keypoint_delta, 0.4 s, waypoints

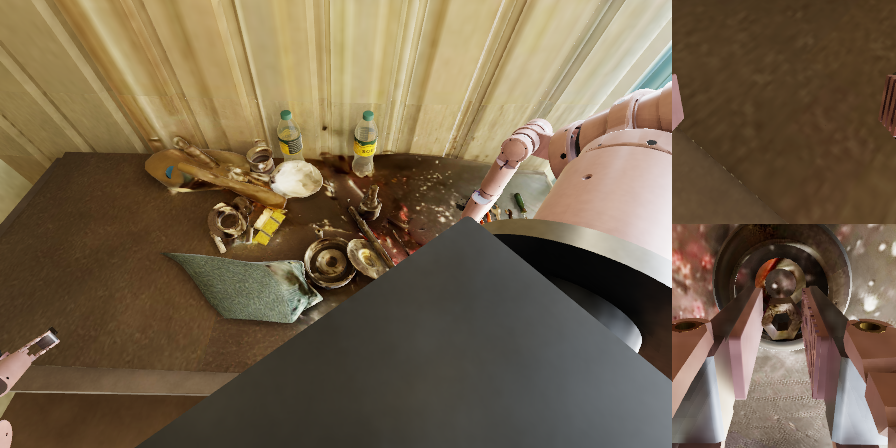R 372 733 477, 0 100 0, 78 0 62, 18. L -693 694 161, -43 65 62, 80 -4 59, 81. Base. Head -35 54. Camera 791, 0 82 58, 100 0 0

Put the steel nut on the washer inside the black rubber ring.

R498514502509500508490500493 L500500500500500501500500501 E501499
